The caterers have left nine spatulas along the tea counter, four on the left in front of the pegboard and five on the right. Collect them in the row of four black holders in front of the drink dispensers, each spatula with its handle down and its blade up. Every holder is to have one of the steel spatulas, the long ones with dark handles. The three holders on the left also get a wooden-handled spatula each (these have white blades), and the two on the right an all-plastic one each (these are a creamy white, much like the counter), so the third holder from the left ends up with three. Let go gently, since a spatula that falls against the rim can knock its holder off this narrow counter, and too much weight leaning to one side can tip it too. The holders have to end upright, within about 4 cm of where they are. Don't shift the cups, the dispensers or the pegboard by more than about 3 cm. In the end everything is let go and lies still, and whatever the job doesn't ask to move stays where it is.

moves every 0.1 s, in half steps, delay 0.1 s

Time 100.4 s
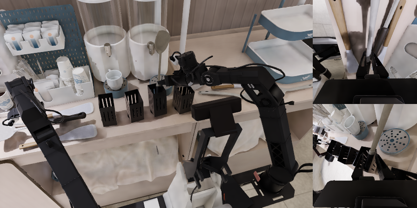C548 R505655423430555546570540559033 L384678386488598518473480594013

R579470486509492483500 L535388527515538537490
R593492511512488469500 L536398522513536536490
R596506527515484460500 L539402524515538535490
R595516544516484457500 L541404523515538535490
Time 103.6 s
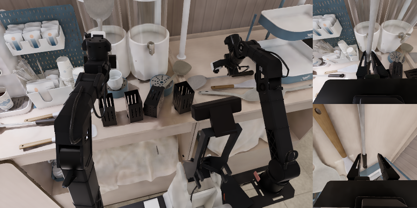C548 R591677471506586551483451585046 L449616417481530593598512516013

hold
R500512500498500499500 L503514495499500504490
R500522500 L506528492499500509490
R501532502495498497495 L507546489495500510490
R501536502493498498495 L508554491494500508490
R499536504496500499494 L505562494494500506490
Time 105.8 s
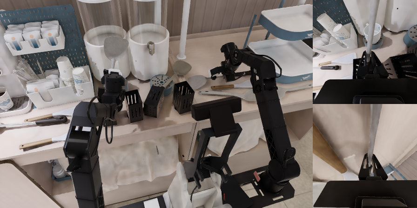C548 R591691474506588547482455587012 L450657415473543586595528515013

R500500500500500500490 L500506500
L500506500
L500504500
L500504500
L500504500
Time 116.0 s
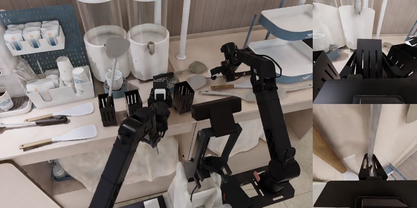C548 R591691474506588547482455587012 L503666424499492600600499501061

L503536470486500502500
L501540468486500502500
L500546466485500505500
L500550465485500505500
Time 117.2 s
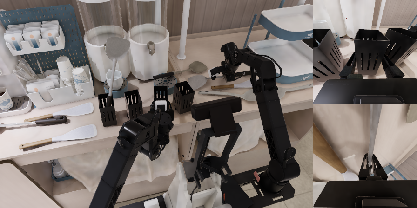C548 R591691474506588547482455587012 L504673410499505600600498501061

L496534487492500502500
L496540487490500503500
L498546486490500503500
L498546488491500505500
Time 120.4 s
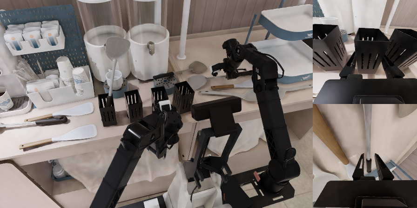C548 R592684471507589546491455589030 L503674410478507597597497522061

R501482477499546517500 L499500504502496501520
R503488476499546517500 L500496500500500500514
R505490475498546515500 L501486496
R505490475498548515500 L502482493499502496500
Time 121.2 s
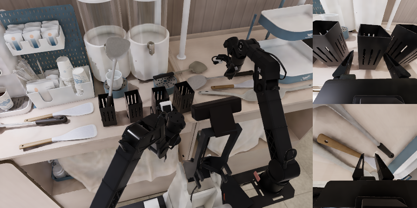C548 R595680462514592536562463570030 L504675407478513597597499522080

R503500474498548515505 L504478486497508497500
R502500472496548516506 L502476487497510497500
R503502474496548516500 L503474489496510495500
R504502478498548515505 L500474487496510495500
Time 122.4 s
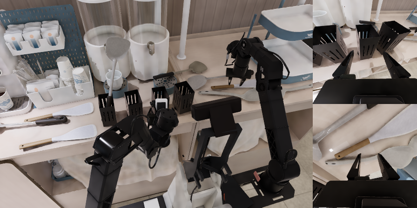C548 R597682448511598515596494473047 L504668396502530595600498498080

R504500480496550514500 L481464487498508499500
R505498482494550514505 L480466489498506499500
R505496482494550514505 L479468492499504498500
R502496485496550514500 L479470494499504498500
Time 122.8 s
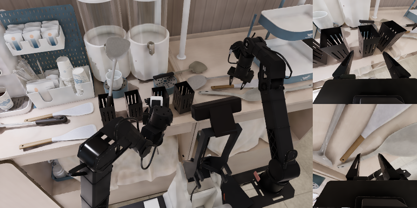C548 R598682445505599509580502439051 L501664393507535593600498493080

R502498485493550512500 L480472496500504500500
R502494485493548512500 L480472496500502500500
R503494489493548512500 L480472496
R503494489493550512500 L482472497501502498500
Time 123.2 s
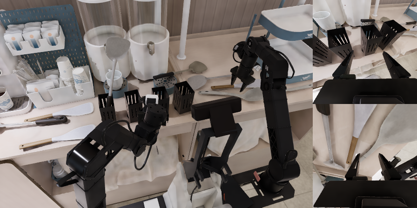C548 R598682442498600504552505415052 L497662391509538592600498491080

R503494489493550512500 L483474499
R503492491494550514500 L483474499502500499500
R502490493493548512500 L485476498
R503492495495544510500 L487476500502502499500
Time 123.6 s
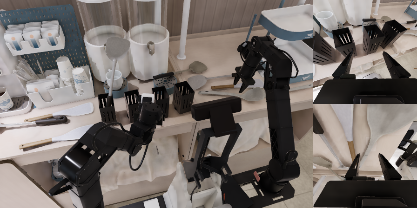C548 R598680440489599502517504402052 L494660389510541591599498490080

R500492494495538510500 L488476502
R503492495495530510500 L489476504
R503494497496524507500 L490476503503500497500
R502498499499514502500 L492480502
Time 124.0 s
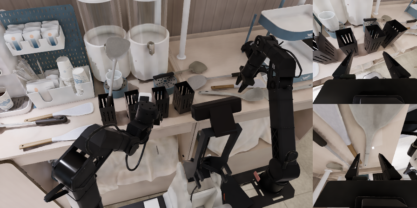C548 R598679439482598502491500400052 L492659388511542590599498489080

L497480505
L500482506
L500484506
L500482506
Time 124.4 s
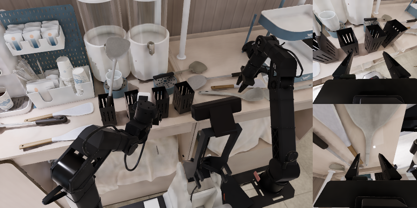C548 R598679439482598502488500401052 L491659388511543590599498489080

L500484506
L499486504
L501492502
L501494502
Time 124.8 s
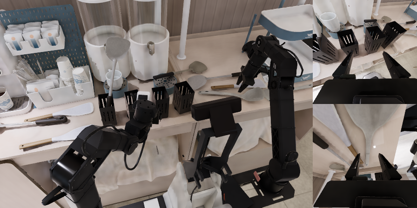C548 R598679439482598502487500401052 L491657389511541590599497489080

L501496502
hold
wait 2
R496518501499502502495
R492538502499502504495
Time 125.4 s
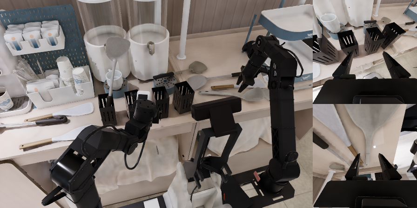C548 R598679439481598503487500401051 L491657389511541591599497489080

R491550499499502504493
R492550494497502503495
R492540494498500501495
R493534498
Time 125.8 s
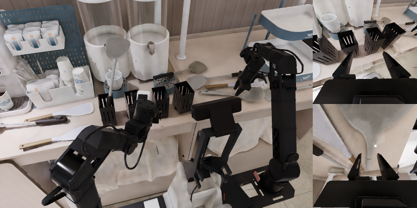C548 R597688440479598503485500401044 L491657389511541591599497489080

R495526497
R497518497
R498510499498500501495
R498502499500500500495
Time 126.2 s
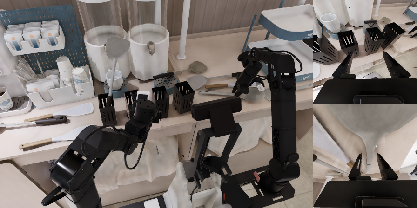C548 R596692440479598503486500401041 L491657389511541591599497489080

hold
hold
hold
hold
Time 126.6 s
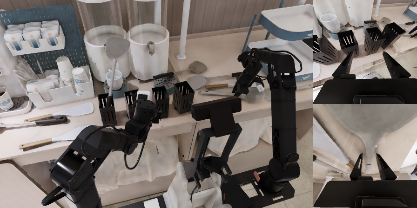C548 R596693439479598503485500401038 L491657389511541591599497489080

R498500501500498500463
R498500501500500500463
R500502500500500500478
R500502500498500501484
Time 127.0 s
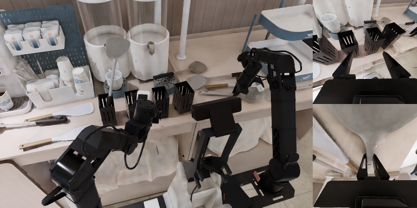C548 R596693439479598503486500401017 L491657389511541591599497489080

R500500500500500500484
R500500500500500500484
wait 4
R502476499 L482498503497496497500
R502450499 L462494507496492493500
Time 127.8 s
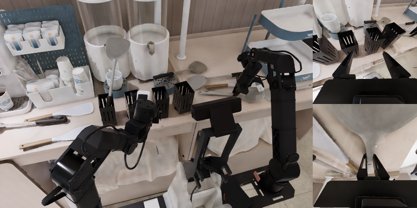C548 R596692439479598502486499401017 L491657389511541591599497489080

R491426511508496500490 L440490510493484490500
R477414522518490497490 L432490510492482488500
R451416532533480492490 L421488509492480486500
R430422538543472489490 L411488510488476483500
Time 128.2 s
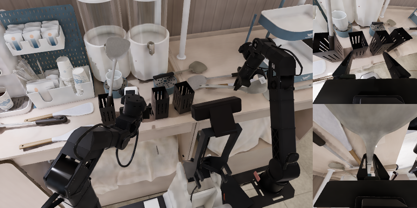C548 R593679441481598507490505401017 L480655391506544589599489498080

R421422535545468488490 L401486511488472481500
R421422535546468488490 L395484511490472480500
R422424532546468488490 L392486510490472480495
R418424527545468488490 L392488508489470478500
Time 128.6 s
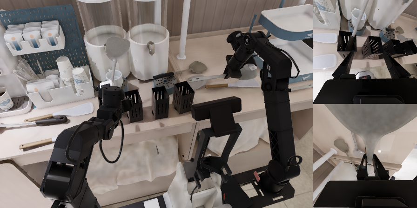C548 R579666448486594532512534407017 L461652393498551586596476517079

R418424521545468488490 L392492508489470478493
R419422516545466488490 L391496506487472479495
R421422507544466487490 L390502504487472477493
R419424502542468485490 L390502504488470474495
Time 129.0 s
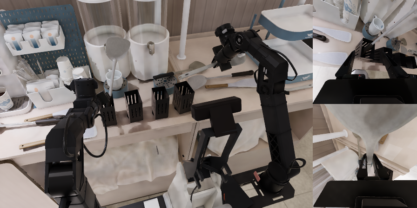C548 R564652452485582555537556426017 L441650394491558581586463536071

R419422493540466486490 L392504502489470476492
R419422489540466486490 L391506500489470476494
R423420482541466483490 L393508497490472474493
R423420473541466483490 L391510498490472474495
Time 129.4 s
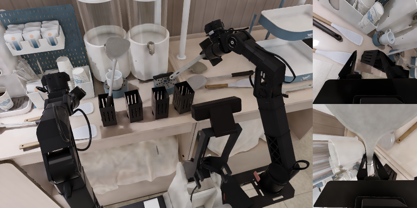C548 R548639451479567571560566455017 L420650394487565575570453554062

R424424465538466482490 L392516495490470474493
R427430460536466481490 L394518495492470473495
R427434453535468479490 L395520490492472473492
R428436449535468479490 L392522489492472473494
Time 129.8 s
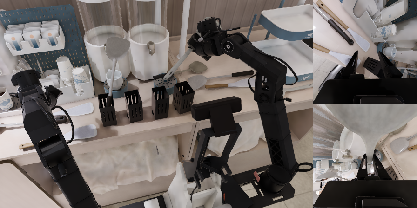C548 R534626445470551580577563489017 L400652393486572568549445568054

R428442442535468477490 L394528488494470473500
R431446439534468475490 L396532488496470472500
R432454435532468474490 L402538486496470472500
R434460434532470474490 L401542484496470472500
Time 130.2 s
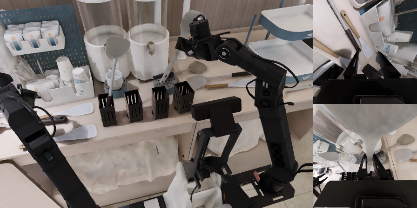C548 R519617434460539583587544521017 L380657391488577563523440577050

R438466433532472474490 L414548484498472473500
R439470431532472474490 L421552487499474475500
R447476437528474475490 L446558494496482480500
R454482445523478478490 L460560500496488487500
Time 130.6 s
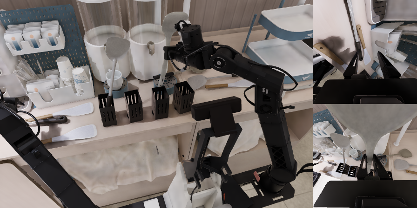C548 R507612421451531581587518546017 L363666388490579560498439579050

R466484456520484483490 L485554507495494489500
R471486465517486488490 L499548511494498494500
R483490480508492493490 L502530508
R496492493 L504514505
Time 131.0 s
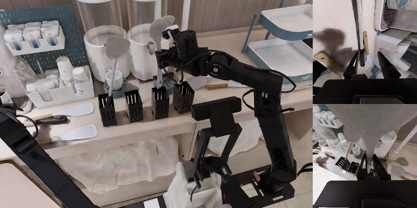C548 R500610413445528579582501557017 L360674389492581558492441581050

R500490500 L502506501
R502492501 L502506499
R502496499 L502506499
R502496499 L502506499
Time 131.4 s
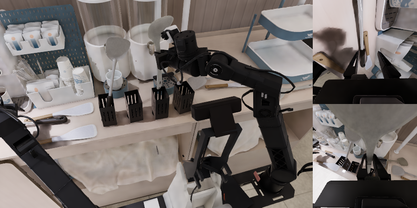C548 R500610413445528579582500558017 L360675390492581558492442581050

R502494499 L502504499
R502494499
R502494499
R500496500
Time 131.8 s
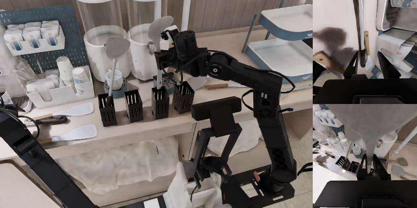C548 R500610413445528579582500557017 L360676390492582557491442581050

R500496500
hold
hold
hold
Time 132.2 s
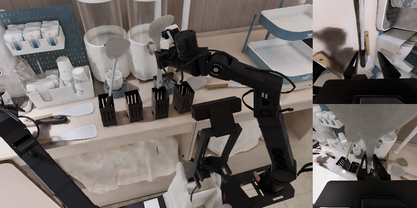C548 R500609413445527579582500557017 L360676390493582557491442581050

hold
R504518505496500501490 L498508501499500498500
R507532510492500502490 L496516501499500496500
R511548515489500504490 L497524503496500495494
R515554521487500504490 L496530501496500493494
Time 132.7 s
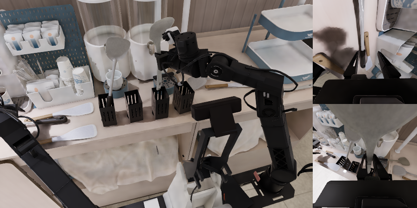C548 R500612413444528578581503558017 L360677390493582557491443582048

R513560521482500503490 L497530503496500495494
R511562524479502506490 L497526505
R510566526477500507490 L500522506499500498495
R513570528475498508490 L500522508
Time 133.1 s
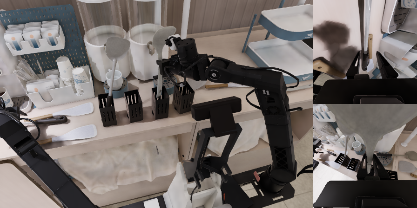C548 R502623417442535573581513558017 L359682391495583555489445583041

R516572531473500508490 L500524506
R516572531475500508490 L500522506
R513568528477498507490 L500518506
R509568524477498507490 L500516506
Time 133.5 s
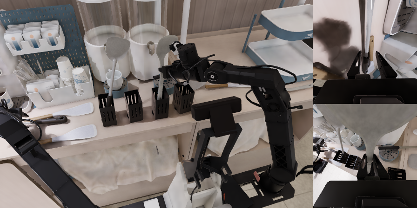C548 R504636422438544565578528556017 L359686392495583555489445583039

R509564522479498506490 L501514504
R508560520483498505490 L501514502
R508554519485500505490 L501510502
R507548515485500505490 L499508502
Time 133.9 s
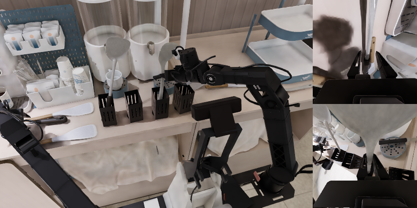C548 R505647425434548557575539554017 L359688393495583555489445583039

R506542513489498504490 L501506502500500500493
R505536511491498505490 L500504500500500500493
R505528509493500504490 L500502500499500498465
R504522507492500502490 L500500500500500500468
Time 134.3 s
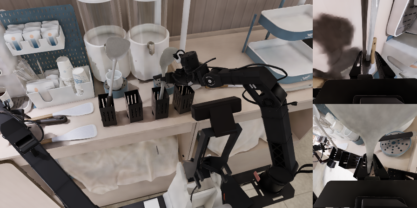C548 R505654427431550553573545552017 L359689393495583555489445583025

R503516503 L500500500500500500482
R503512503 L502502499499500498491
R502512501 L500500500500500500491
R502510501 L500500500500500500491
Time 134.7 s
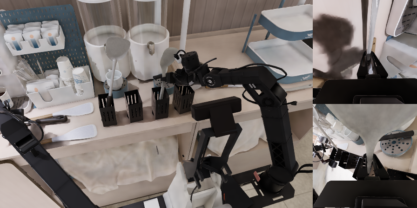C548 R506654428431550552572546552017 L359689394495583555489445583011

R502510501
R502508501
R501506502
R500506500
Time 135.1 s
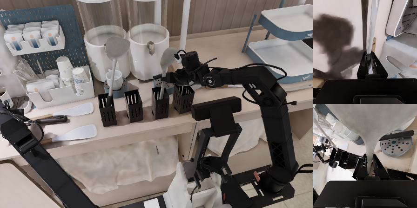C548 R506655428430550552572547551017 L359689394495583555489445583011

R500506500
R500504500
R500504500
R500504500
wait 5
R499502498499500498514 L499474498501500502491
R499502498500500500507 L499448498503500503491
R499500498500500500515 L508418506507502510491
R500490500502500501509 L517394514512504517491
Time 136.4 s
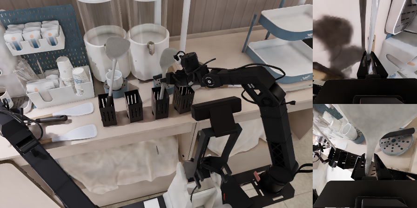C548 R506657428431551551573547550026 L360685393496584555488445583011

R512478492503500503506 L553382522510510520491
R526472482 L582382527506514521491
R542464473501502502500 L599388528505516524491
R549462470499502502500 L600392526507518523491
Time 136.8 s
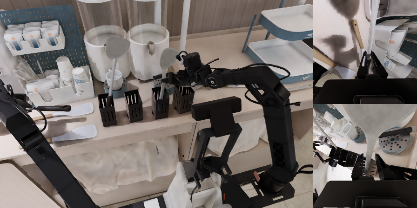C548 R509654426431551552572547551033 L371665396490581558500441581011

R559476488487510506500 L604400520508520525491
R565492507476516509500 L608406519508520527491
R566496526471520513500 L615410519508524527491
R566496532471522513500 L617412521511526528491
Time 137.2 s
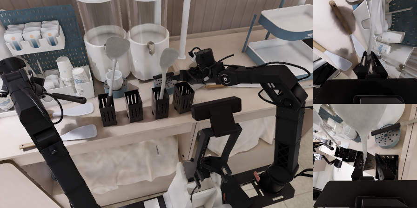C548 R519651424432553550573556540033 L392648400485577562520441578011

R563490535471522515491 L620418522514528531491
R561488536472522517491 L622422521514532533491
R562490540474522516489 L626428522514536533491
R562496540473522514494 L626432522516538533491
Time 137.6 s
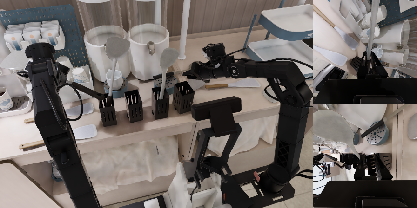C548 R531651430434558548571569515024 L415634404483570570547444568011

R561502542473524514491 L624438523516540533491
R561506542473524514493 L617444521516542533491
R557516543471522515492 L609452523516542531491
R554520546471522515495 L603456523515542529491
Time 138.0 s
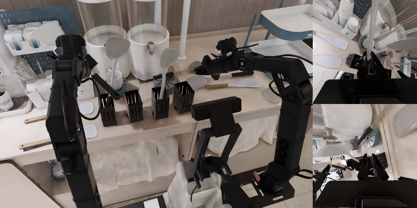C548 R543652438434560546563577490013 L438625409490561579576453546011

R544530549471522515495 L596462525515544529491
R535540552471522513500 L588464528515544529491
R504556555472520513500 L583474531514544525491
R480568556476518511500 L581480534513544523491
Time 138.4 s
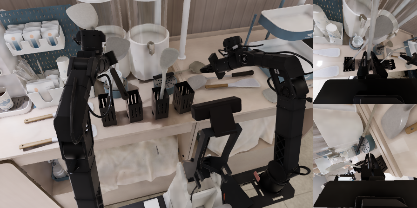C548 R550658447435562543551578464004 L457619413504554584594469516011

R453566544485508507500 L574486536513544523491
R438560531492502502500 L569488535513544523491
R435544520 L559492528513538521491
R441534514 L551492524512534517491
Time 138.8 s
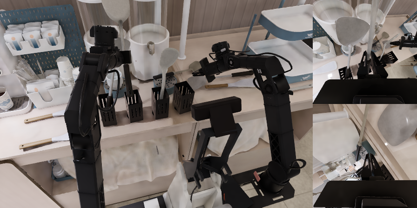C548 R542671455435564541545576453004 L471619420521551583598486484011

R453526510 L541492519510526514491
R458522507504498501500 L532492515510520512491
R474510504 L519490507508512506491
R488502502 L507488502506504500491
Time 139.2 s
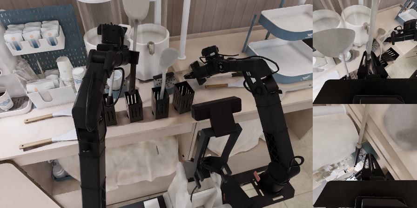C548 R534677457435564541546576454004 L478620423530550581594497467011

R499496502 L501486502
R501496502 L500486500
L502484499
L502486499
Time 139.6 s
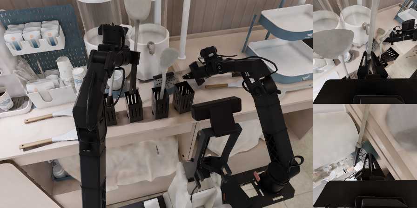C548 R533677457434563541546577455004 L479621423531550581594497466011

L500486500
L500490500
L500496500
hold
